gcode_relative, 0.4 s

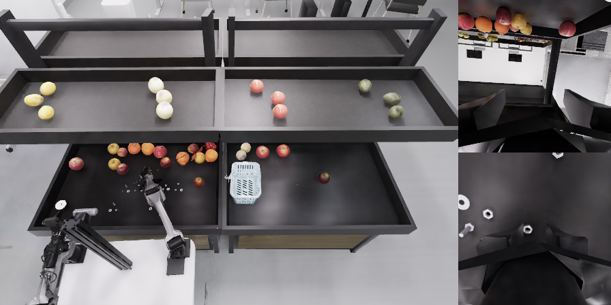R 441 -68 34, 0 2 -100, -46 89 2, 29. L 182 312 276, 99 8 -15, -9 99 -9, 86. Camera -445 -565 1627, 60 -2 -80, -4 -100 0

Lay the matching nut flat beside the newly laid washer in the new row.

T1 G91 G1 X0.6 Y0.3 Z-0.8 A-0.2 B-0.1 C0.1 S28.7
